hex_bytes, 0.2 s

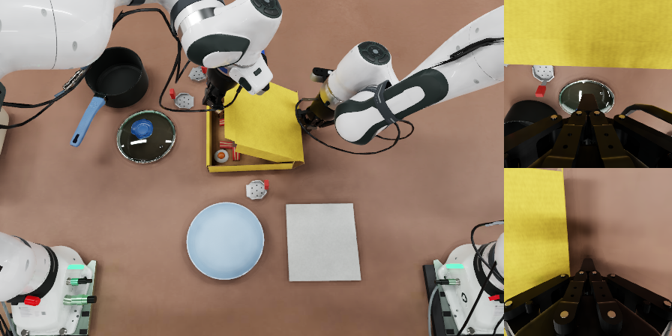R 144 1011 514, -29 96 -1, 96 29 3, 0. L -120 837 503, -39 92 0, 6 2 -100, 0. Camera 1032, -1 93 36, 100 1 0

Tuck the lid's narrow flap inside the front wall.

800800800800800800FFE7FE7F98117F78097E3FFF
